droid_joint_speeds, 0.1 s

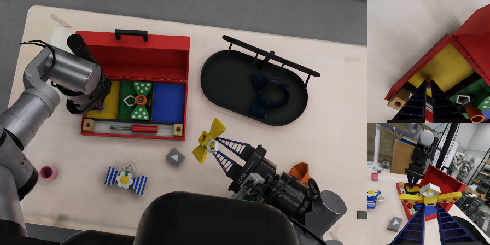R joints 1 -23 22 -69 -137 58 114, 291 -41 169, 45 89 2, 83 -43 36, 22. L joints -43 36 -46 -51 60 64 23, 374 274 22, -1 -2 -100, 77 -63 0, 12. Camera 137 10 1222, 18 2 -98, 14 -99 0

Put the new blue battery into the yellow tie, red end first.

[0.00, 0.00, 0.00, 0.00, 0.00, 0.00, 0.00, 1.00, -0.01, 0.00, -0.01, 0.01, 0.01, 0.00, 0.00, 1.00]
